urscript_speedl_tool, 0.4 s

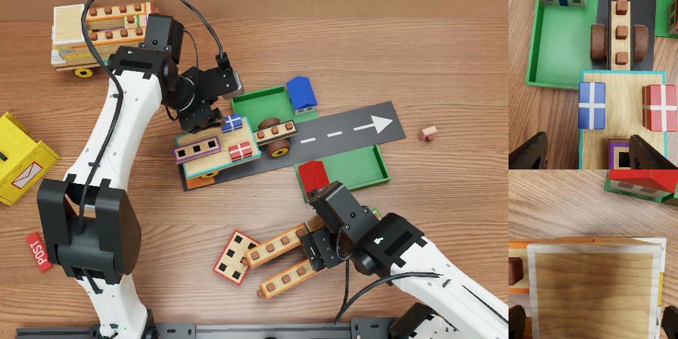R 149 810 156, -12 96 24, 90 0 44, 89. L -70 740 387, 48 86 16, 32 0 -95, 54. Camera 899, 0 94 34, 100 0 0

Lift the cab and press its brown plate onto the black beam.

speedl(in_tool([0.001, 0.003, 0.000, -0.01, 0.01, -0.01]), a=5) # right
rq_move(123) # right
speedl(in_tool([0.000, 0.000, 0.000, 0.00, 0.00, 0.00]), a=5) # left
rq_move(107) # left
